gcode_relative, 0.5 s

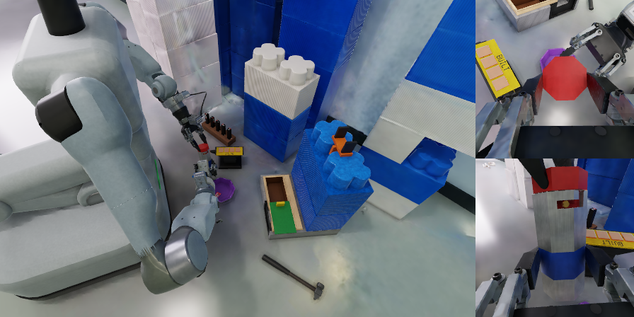R 253 32 160, 24 91 -33, 97 -22 11, 52. L 252 61 230, 30 -63 -72, -76 -61 22, 51. Camera 160 -642 1022, 21 58 -79, 94 -35 0

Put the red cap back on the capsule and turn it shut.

T1 G91 G1 X0.1 Y0.9 Z0.9 A0.1 B0.0 C0.1 S11.6
T2 G91 G1 X0.5 Y0.0 Z0.3 A0.7 B-4.2 C-11.0 S8.5
